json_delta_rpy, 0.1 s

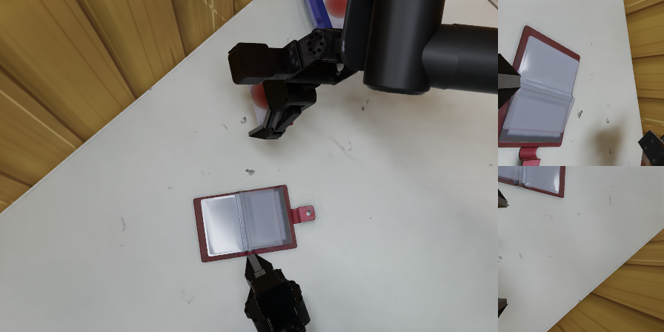R 452 -183 106, 29 50 -81, 87 -50 0, 84. L 266 -30 43, 73 -23 -65, -30 -95 0, 0. Camera 248 1 983, 15 -14 -98, -67 -74 0

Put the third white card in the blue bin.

{"right": {"position": {"x": 3.0, "y": -15.2, "z": -0.1}, "rotation": {"roll": -0.8, "pitch": 0.3, "yaw": 0.3}, "grip": 0.68}, "left": {"position": {"x": 4.4, "y": 11.4, "z": -1.8}, "rotation": {"roll": 0.4, "pitch": 0.1, "yaw": 1.8}}}
